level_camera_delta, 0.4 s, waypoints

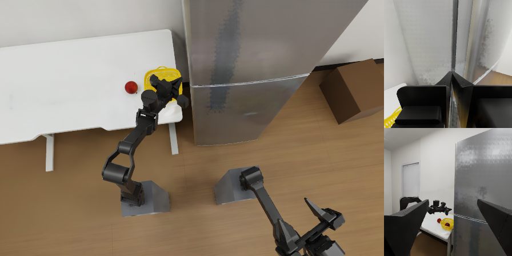R 265 668 -3, -55 -28 78, 82 -5 56, 86. L -49 897 516, 62 5 79, 79 -2 -62, 0. Camera 1224, 0 95 32, 100 0 0

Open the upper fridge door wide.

R500500499500500500500 L503499502500500500500
